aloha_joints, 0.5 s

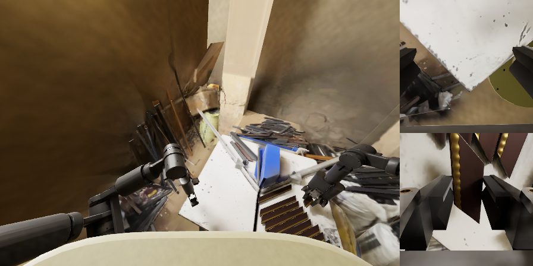R joints -6 31 -18 -81 83 66 -93, 449 -587 146, 6 -11 -99, 88 48 0, 27. L joints -125 -107 154 -87 -26 105 -7, 451 33 194, 7 -16 -98, -92 -39 0, 78. Torso joints 185. Base. Camera 113 -1 840, 80 -1 -60, -1 -100 1
[-2.187, -1.869, 2.684, -1.516, -0.452, 1.838, -0.128, 1.00, -0.097, 0.533, -0.314, -1.415, 1.446, 1.156, -1.631, 0.35, 0.185, 0.000, 0.000, 0.000]

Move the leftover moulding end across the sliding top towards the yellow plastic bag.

[-2.187, -1.869, 2.684, -1.516, -0.452, 1.838, -0.128, 1.00, -0.180, 0.562, -0.175, -1.187, 1.461, 1.175, -1.886, 0.22, 0.185, 0.000, 0.000, 0.000]
